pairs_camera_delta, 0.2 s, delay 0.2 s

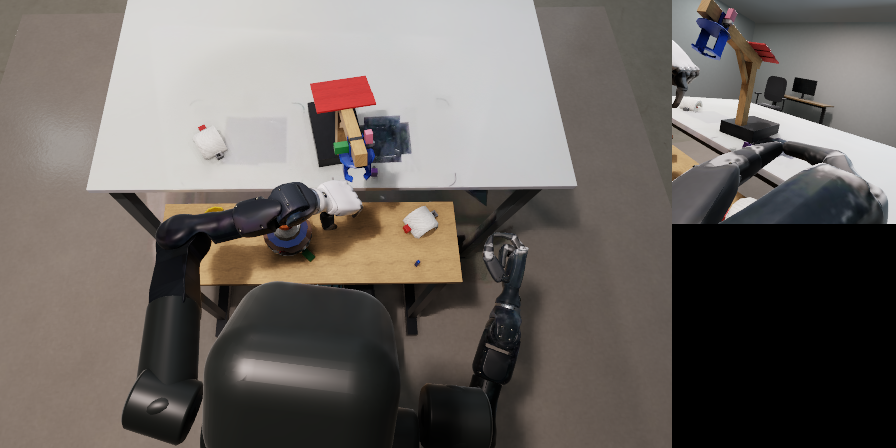R 350 22 1005, -58 -80 16, 81 -58 2, 0, tips -2 99 165, 6 127 168, -6 102 117, -26 105 118, -44 107 116. L 21 -8 1058, 9 42 90, 85 -50 15, 41, tips -6 74 182, -5 137 186, 9 98 122, 27 101 123, 45 104 119. Camera 1085, 0 -37 -93

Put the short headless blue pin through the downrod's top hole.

R: position x=+0 y=+0 z=+0 rotation rx=+0.1 ry=+0.0 rz=+0.1 thumb thumb_x=+0 thumb_y=+0 thumb_z=+0 index index_x=+0 index_y=+1 index_z=+0 ring ring_x=+0 ring_y=+0 ring_z=+0 little little_x=+0 little_y=+0 little_z=+0 | L: position x=+62 y=+23 z=+28 rotation rx=-7.1 ry=+2.2 rz=-4.4 grip=-11 thumb thumb_x=+0 thumb_y=+3 thumb_z=+0 index index_x=+0 index_y=-4 index_z=-1
